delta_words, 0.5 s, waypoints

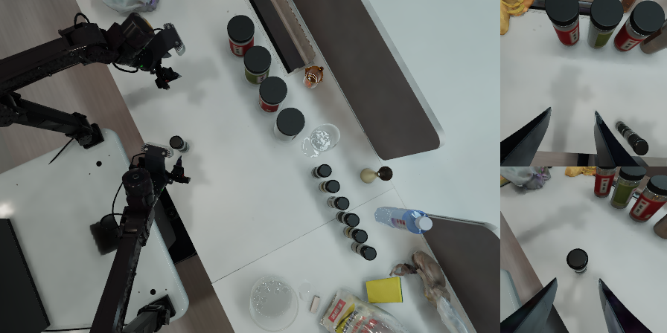R -239 813 101, 18 66 73, 97 0 -23, 48. L -220 753 351, 44 87 22, 45 0 -89, 60. Camera 948, 0 100 9, 100 0 0

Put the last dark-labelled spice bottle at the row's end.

R right 10 down 43 away 45 tipaway 0 open 18 L tipaway 0 open 1
